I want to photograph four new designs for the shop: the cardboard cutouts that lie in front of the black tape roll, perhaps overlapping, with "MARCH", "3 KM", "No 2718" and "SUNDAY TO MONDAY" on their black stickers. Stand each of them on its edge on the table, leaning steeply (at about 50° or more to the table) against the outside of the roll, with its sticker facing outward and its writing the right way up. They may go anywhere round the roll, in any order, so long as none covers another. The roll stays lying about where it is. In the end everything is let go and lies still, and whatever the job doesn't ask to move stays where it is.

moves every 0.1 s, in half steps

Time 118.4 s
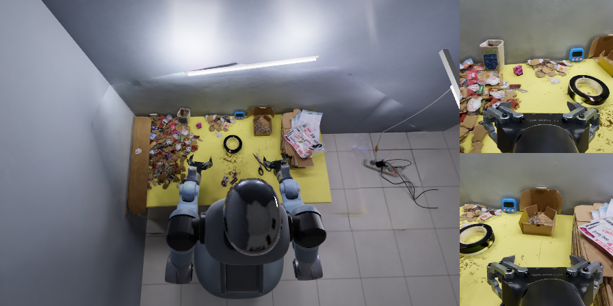C570 R566829367486557581598499517104e586778215 L461826365513554583599499485104e449779212

R490500493506484501462
R479500488513470500462
R483508481514466498471
R481510480513464500490e583470506
R483510481514464498500e579472515
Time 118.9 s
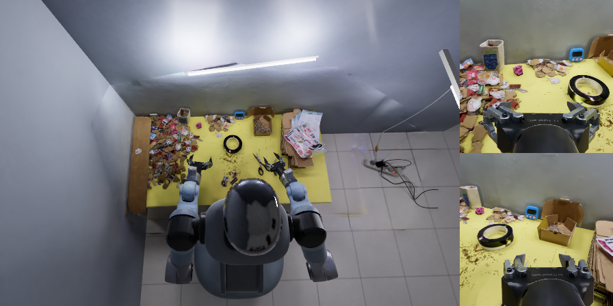C570 R560828364464546581590495543066e599773216 L461826365513554583599499485104e449779212

R479512479513464495500
R473512478513464495500
R474510481515464496500
R474510479516464494500
R474512479517466492500
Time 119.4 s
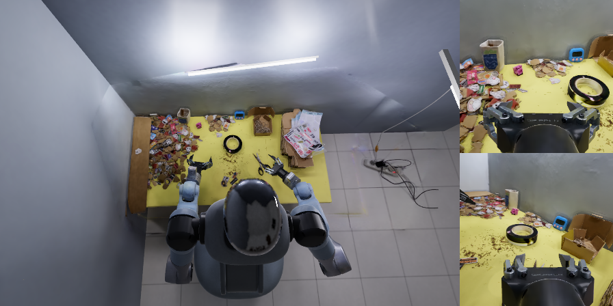C570 R553829359442537572573485567066e611770221 L461826365513554583599499485104e449779212

R474512481518468491500
R472512480519468489500
R472510480521470488500
R472510480522470486500
R471510477523472484500
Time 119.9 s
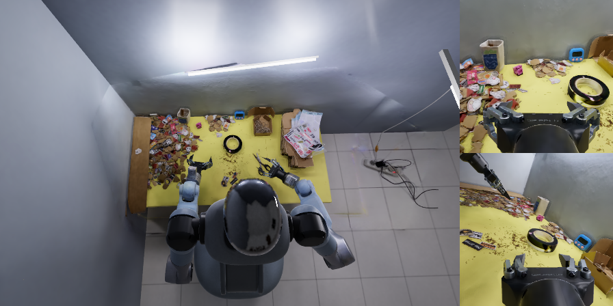C570 R546831354426531560549465580066e616770228 L461826365513554583599499485104e449779212

R472508480525474485500
R471508482527476486500
R475508484527478486500
R475506484529480485500
R473506483529480485500
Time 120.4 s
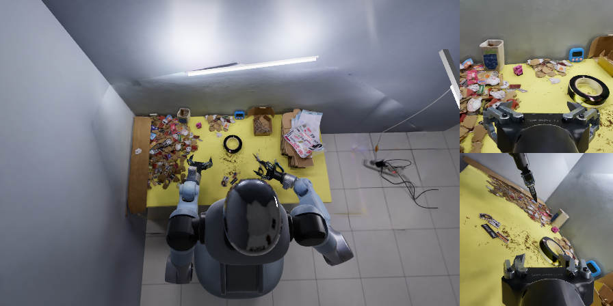C570 R538833348418529549522437574066e616771232 L461826365513554583599499485104e449779212

R470506484529480485500e512498517
R474504485531480486500e523492522
R475506482529480485500
R475508482529482485500
R474504485529482485500e516492517
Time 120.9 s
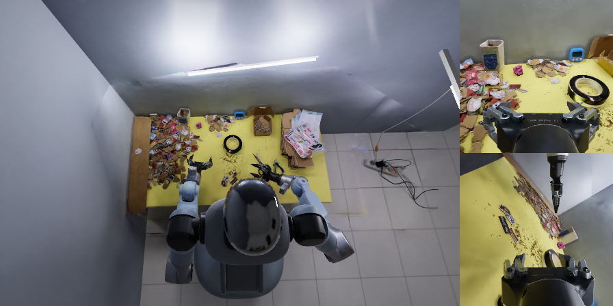C570 R532835344414529543500417555066e618771235 L461826365513554583599499485104e449779212

R474504485529482485500e528486524
R478506485531480481500
R475504484530482483500
R477502487530482483500e531482528
R476502486528482482500e541474539
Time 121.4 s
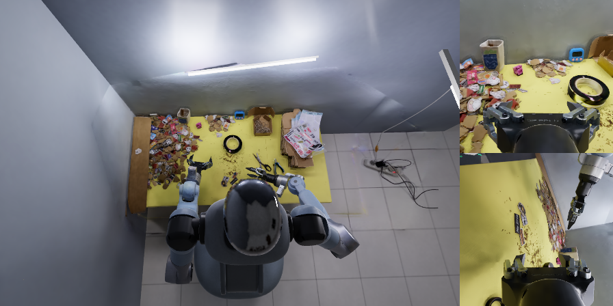C570 R527837341413532537478407529066e623768240 L461826365513554583599499485104e449779212

R478504485527480480500
R475504484527480480500
R477502487527480480500e528480535
R477502487527480480500e531476541
R478504485526478477500
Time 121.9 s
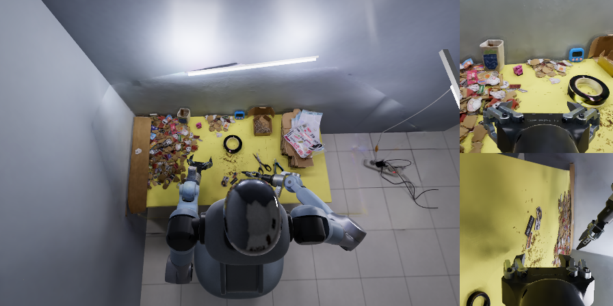C570 R522839337414542530456410500066e630764248 L461826365513554583599499485104e449779212

R475502484524478478500
R477502487524480476500
R479502488524480476500
R480502486523480475500e513486528
R481502489524482474500e514488531
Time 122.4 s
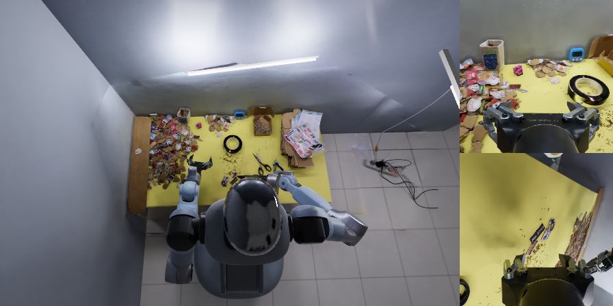C570 R518841334421555526439425473066e632762253 L461826365513554583599499485104e449779212

R479502488522482473500
R477500487521482474500
R479500488522482473500
R476502486520482472500
R476502486520482472500e493508534
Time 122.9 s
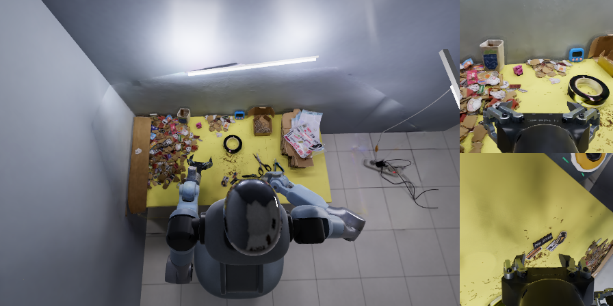C570 R514844331434570527428451451066e631763258 L461826365513554583599499485104e449779212

R476502489520484472500e491508538
R479504488518484471500
R477502487518484471500
R479504488520486472500
R481504489516488475500e478514543
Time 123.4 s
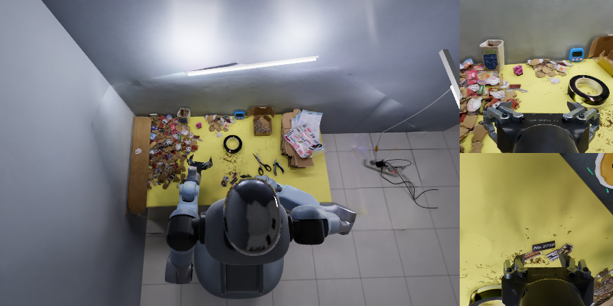C570 R512846330450581532426480436066e627767264 L461826365513554583599499485104e449779212

R483504490510492483500e489502548
R490504498509492486500
R491510496509492486500
R491512496509494485500
R494510495508496488500e489500541
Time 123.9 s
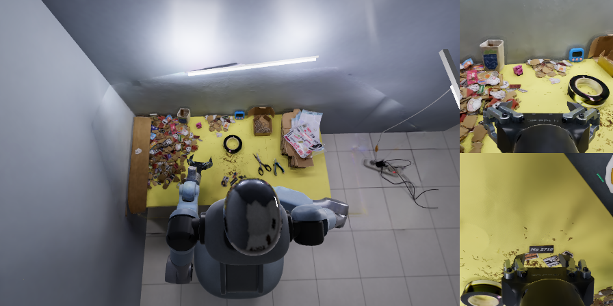C570 R509848328461584537428498431066e622770271 L461826365513554583599499485104e449779212

R495504496503498495500e499490539
hold
hold
hold
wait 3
R501506503
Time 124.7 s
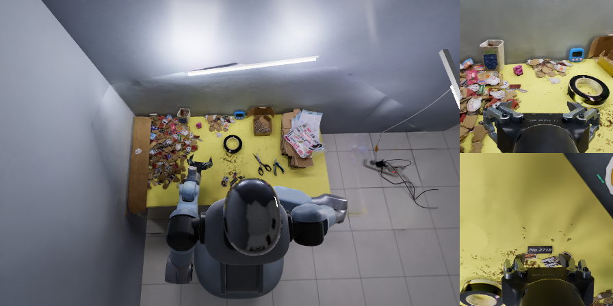C570 R509849328463585537429499430066e622769276 L461826365513554583599499485104e449779212

R500512504500502500500
R497514505
R493512506500504500500e495492533
R493510501e498488541
R496506505
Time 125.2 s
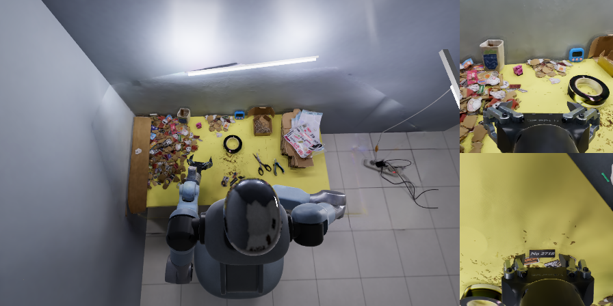C570 R509852329464585538427500432066e622768281 L461826365513554583599499485104e449779212

R496506500
R496506500
R494504499e501488527
R496504500e503486532
hold
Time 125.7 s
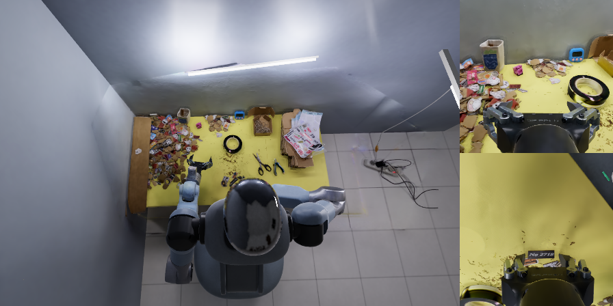C570 R508853329463585538427500431066e621766285 L461826365513554583599499485104e449779212

hold
hold
hold
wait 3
R503502499500500500478
R503502499500500500478
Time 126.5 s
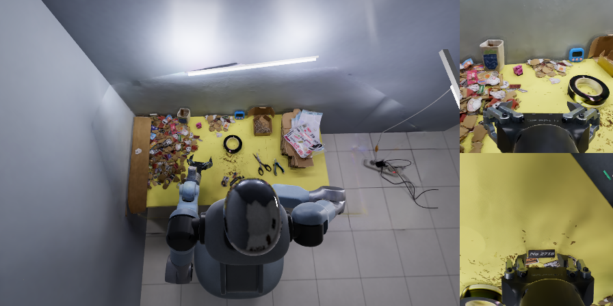C570 R508853330463585539427500432057e622766285 L461826365513554583599499485104e449779212

R501504498500500500484
R502502496500500500493
R502500496500500500493
R502500496500500500493
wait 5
R503482504496504500490
R505462509490508502490
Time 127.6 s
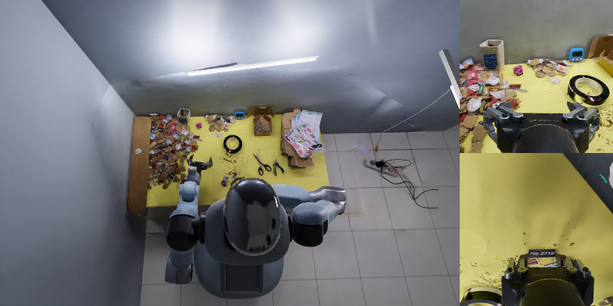C570 R509852329464586538426499432052e622766285 L461826365513554583599499485104e449779212

R503454526486518507490
R502454538481526511490e502484528
R506462545480528510490e503480537
R509466551481528509490
R510472549479530508490
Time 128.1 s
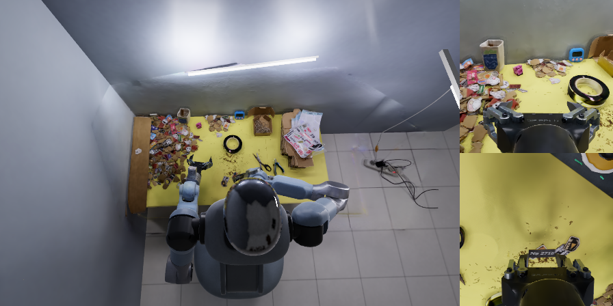C570 R513844335466590526413481454052e623762290 L461826365513554583599499485104e449779212

R509474551479530508490
R507476552480528510490e500480533
R510478553480528510490e503474537
R517482557481528507490
R515484553479530508490
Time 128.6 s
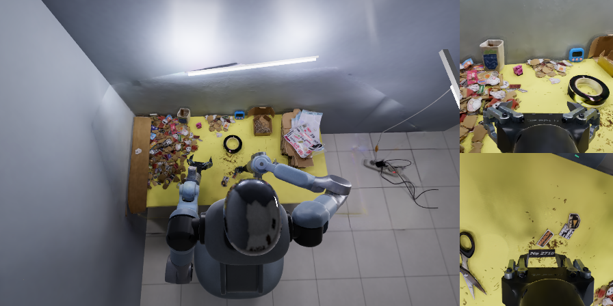C570 R516841344465593514407468483052e623759295 L461826365513554583599499485104e449779212

R510484553478530509490
R510486553479530508490
R510488553479530508490e493486528
R510488553479528508490e493486528
R514490555479528508490
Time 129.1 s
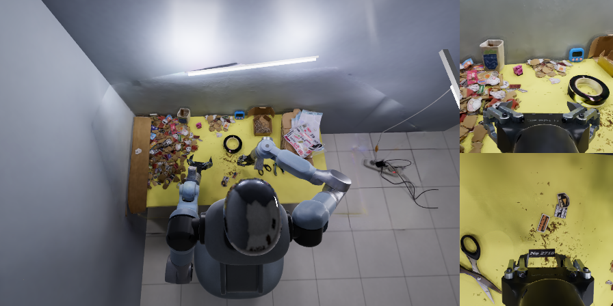C570 R520839353461592502409461515052e621758300 L461826365513554583599499485104e449779212

R511490552478530509490
R512490554479530508490
R510492553479530508490
R510494553479530508490
R511496552479530508490
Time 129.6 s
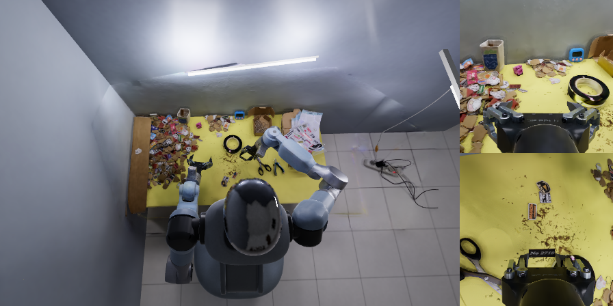C570 R523839363455589493420462546052e618758304 L461826365513554583599499485104e449779212

R510494553478530509490
R511496552476530509490
R512498554477530507490
R508498553477530507490
R507498550478530509490
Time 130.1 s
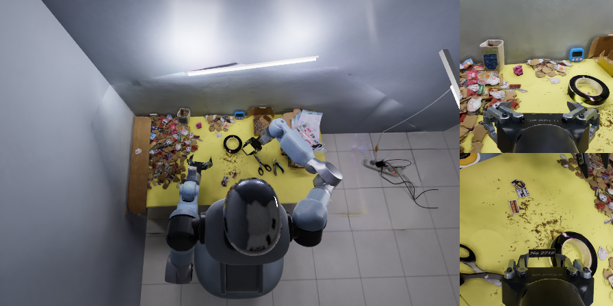C570 R526839372447584487435470570052e613759308 L461826365513554583599499485104e449779212

R509500551478530509490e477490529
R509504551477530507490e474488532
R509506551477530507490
R505508546474530508490
R506510547475530506490
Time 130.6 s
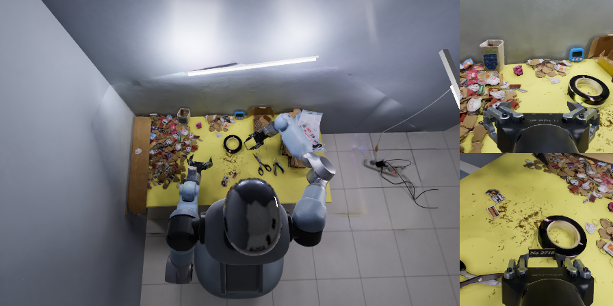C570 R528841382437576484458485589052e605758314 L461826365513554583599499485104e449779212

R502502534487518505490
R498504528489516506490
R493506528486518507490e472488527
R493508530487518505490e469486528
R501508521493510501490
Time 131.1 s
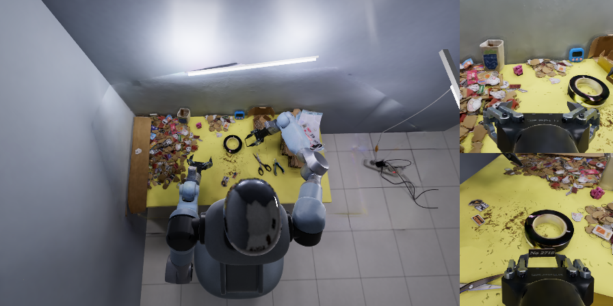C570 R529844389431571485474496597052e598756320 L461826365513554583599499485104e449779212

R492504512495508502490
R489504510495508502490
R486506511494508504490
R485506513494508504490
R486506511494508504490
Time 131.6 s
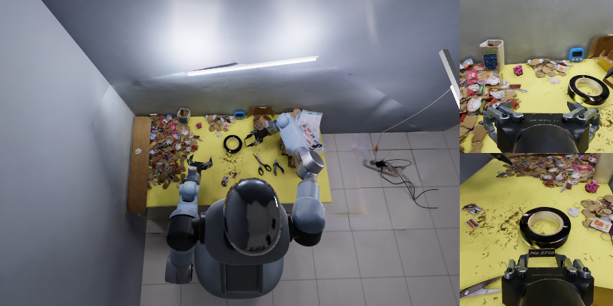C570 R528847390430569485481502598052e593756322 L461826365513554583599499485104e449779212

R489502510496508505490
R491496509
R492494507e501490507
R491494505e501490507
R498498504
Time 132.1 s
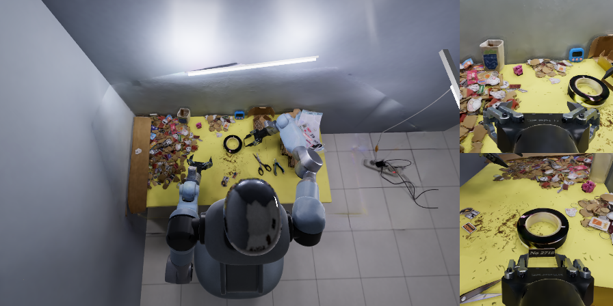C570 R527848391428568485483504599052e592756323 L461826365513554583599499485104e449779212

R497494505
R494494504
R495496502
hold
hold
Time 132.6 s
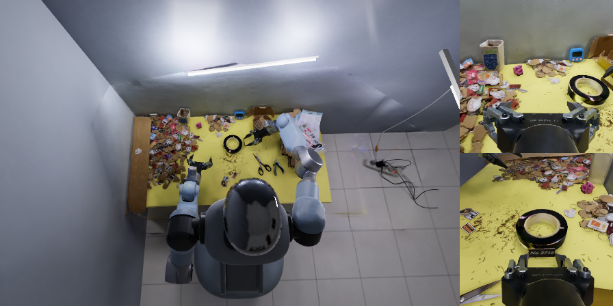C570 R526847391428568486483503599052e592756323 L461826365513554583599499485104e449779212

hold
hold
R497504501
R496508500
R491510500501500498490
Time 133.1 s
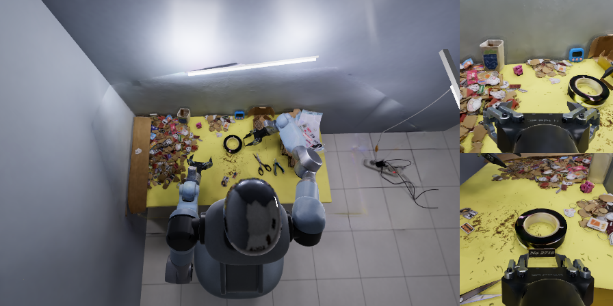C570 R526848392428568486484503599052e591756324 L461826365513554583599499485104e449779212

R489512499
R490510498
R491510496
R496508498
R496508498e487494509
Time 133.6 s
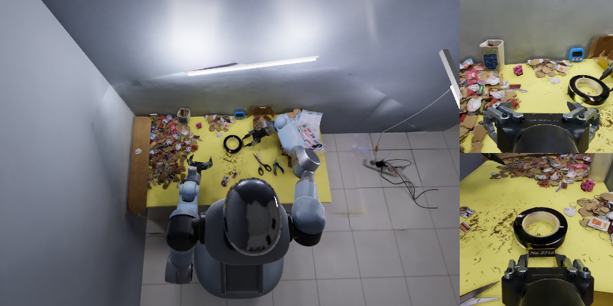C570 R524850392428568486484503599052e589756324 L461826365513554583599499485104e449779212

R498508499e489492510
R502510496
R502508496498498499514
R502504496498500499513
R503504499499500497510
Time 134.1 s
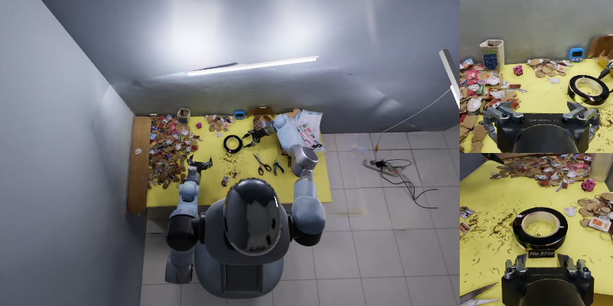C570 R524850392428568486484503599063e588755325 L461826365513554583599499485104e449779212

R504504497
R502504496
hold
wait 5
R510484494504498500500
R519468489507494499500
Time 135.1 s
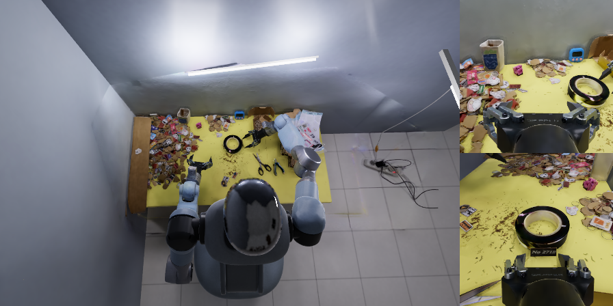C570 R526850391430570486483502598064e592755324 L461826365513554583599499485104e449779212

R510464483519482498500
R492468479529474496500
R483474470530472497494
R486476469530472497494
R481480469528470498495
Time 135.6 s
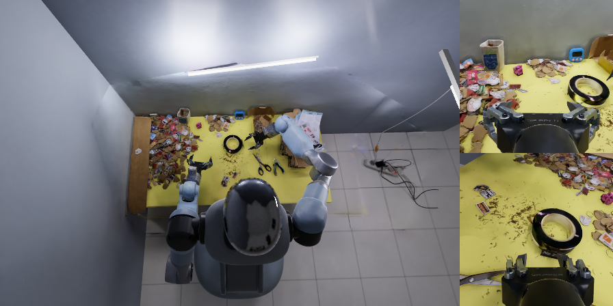C570 R528845385437577489462482591059e608752317 L461826365513554583599499485104e449779212

R481480469528470498500
R483484470529470496500
R484484468529470496500
R479484466526470497500
R480486466525470499500
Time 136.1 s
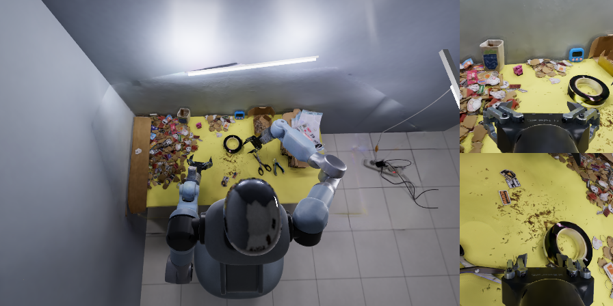C570 R526844378443582492441466573058e615750314 L461826365513554583599499485104e449779212

R481488469525470499500
R482490467526470497500
R480490466523468498500
R481490465523468498500
R483490470523468498500
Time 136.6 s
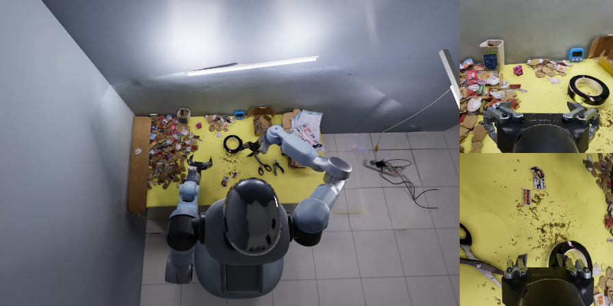C570 R524843370449586497421455542058e620748311 L461826365513554583599499485104e449779212

R480490466521468497500
R480492466521468497500
R482492467521466497500
R482492467521466497500
R481492469521466499500
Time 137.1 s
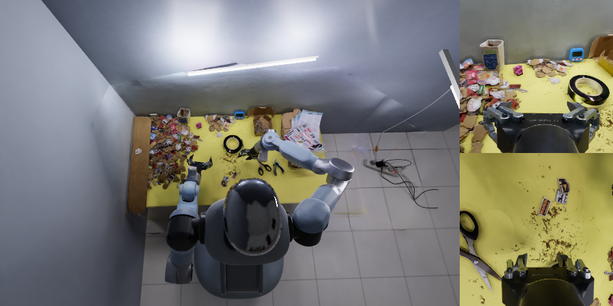C570 R521843363453589500412454512058e622747310 L461826365513554583599499485104e449779212

R481492469519466498500e506480510
R484496468520468496500e504474515
R484494468520466494500
R482496467520466494500
R480494468520466496500
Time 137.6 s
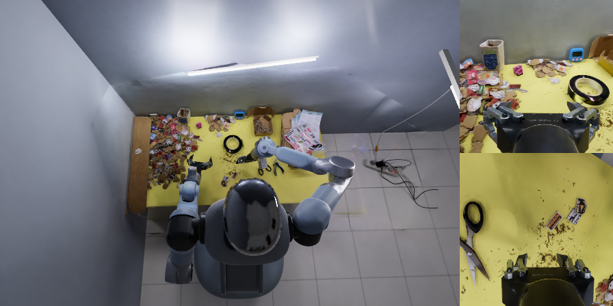C570 R518844355458591504412461473058e623743312 L461826365513554583599499485104e449779212

R480496466520468496500e499476517
R482496467520468496500e496470522
R482498467520466494500
R481498469520466494500
R479498466520466494500
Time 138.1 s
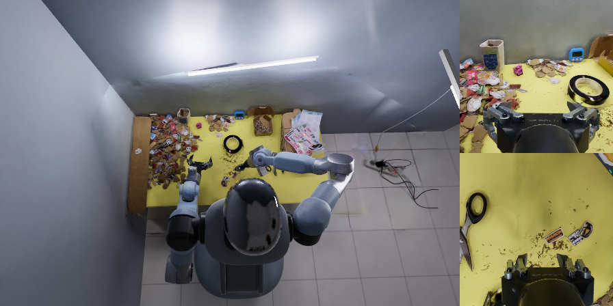C570 R515845348462592510422474443058e622739315 L461826365513554583599499485104e449779212

R480500466520468494500e485478528
R479502464520468494500e480474533
R483502470521470492500
R485504475517474492500
R485502480513480495500
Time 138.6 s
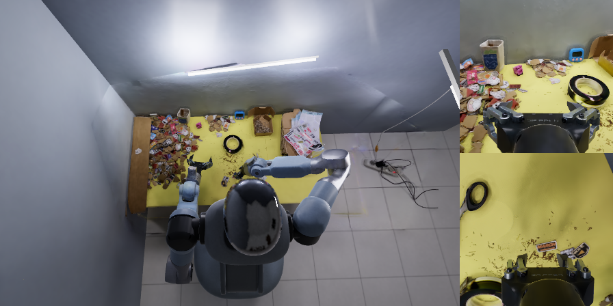C570 R512847341465592517438491422058e619736320 L461826365513554583599499485104e449779212

R491504487510486498500e483484521
R491506487507488499500e483482523
R493506492508488497500
R491506491510488498500
R491504491508490497500
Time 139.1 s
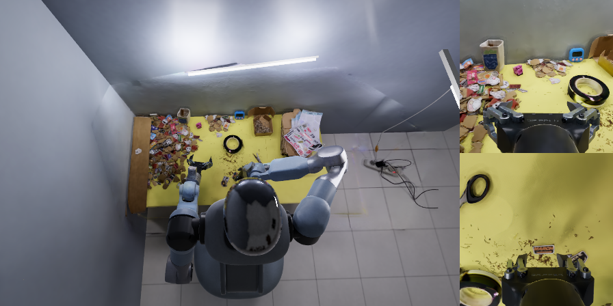C570 R511849339465591521447499415058e616735323 L461826365513554583599499485104e449779212

R494502490e488492512
R495498496e493490510
R496496503
R496496503
R496496503
R496496503
